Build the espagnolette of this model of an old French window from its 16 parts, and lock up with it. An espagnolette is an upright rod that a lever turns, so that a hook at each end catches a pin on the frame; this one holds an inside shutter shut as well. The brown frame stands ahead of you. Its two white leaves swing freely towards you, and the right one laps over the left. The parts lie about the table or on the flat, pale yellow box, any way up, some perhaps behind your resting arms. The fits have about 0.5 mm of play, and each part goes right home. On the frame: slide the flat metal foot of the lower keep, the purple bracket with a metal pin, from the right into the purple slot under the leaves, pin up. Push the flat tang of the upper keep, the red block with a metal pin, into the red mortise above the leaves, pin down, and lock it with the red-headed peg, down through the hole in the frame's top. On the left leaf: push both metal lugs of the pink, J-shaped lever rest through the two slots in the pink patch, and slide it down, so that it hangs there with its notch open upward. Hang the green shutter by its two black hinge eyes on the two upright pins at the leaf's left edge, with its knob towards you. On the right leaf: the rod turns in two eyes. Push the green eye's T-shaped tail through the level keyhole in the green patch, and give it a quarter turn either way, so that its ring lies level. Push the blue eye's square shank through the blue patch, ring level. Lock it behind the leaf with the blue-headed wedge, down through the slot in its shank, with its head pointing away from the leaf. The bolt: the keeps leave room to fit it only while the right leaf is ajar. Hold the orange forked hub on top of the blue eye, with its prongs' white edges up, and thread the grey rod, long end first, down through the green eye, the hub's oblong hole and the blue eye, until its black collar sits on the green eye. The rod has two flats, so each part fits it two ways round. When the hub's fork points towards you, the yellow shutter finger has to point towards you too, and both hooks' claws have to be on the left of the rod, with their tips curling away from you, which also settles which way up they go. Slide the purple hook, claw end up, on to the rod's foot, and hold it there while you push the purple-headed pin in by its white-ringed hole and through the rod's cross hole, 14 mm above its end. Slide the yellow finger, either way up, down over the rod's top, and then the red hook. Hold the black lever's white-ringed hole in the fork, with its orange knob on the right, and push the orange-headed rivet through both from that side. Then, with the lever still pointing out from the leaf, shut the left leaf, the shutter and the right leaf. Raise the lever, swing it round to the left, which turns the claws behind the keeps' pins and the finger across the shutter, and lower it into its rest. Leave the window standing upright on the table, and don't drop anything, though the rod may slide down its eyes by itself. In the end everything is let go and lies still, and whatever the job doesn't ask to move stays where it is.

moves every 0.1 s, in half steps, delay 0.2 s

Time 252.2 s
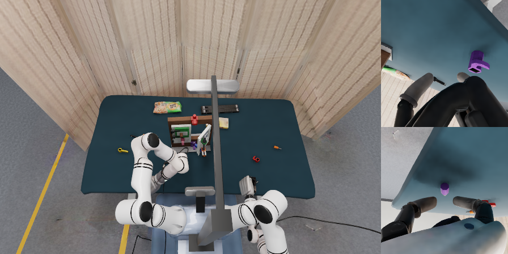C560 R592807339568564535453501588025e584733237 L448797342482569570417528451033e460693349

L466510496493524522500
L473508497496518517500
L480508499497514511500
L483506502497512511500
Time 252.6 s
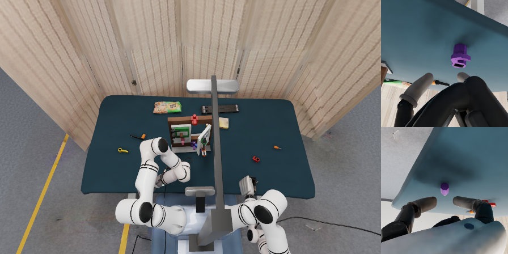C560 R592807339568564535453501588025e586733238 L441799341484571569406511467033e468701348

L484506501498510510500
L486504499500508508500
L487504501498508507500
L489504502498508507500
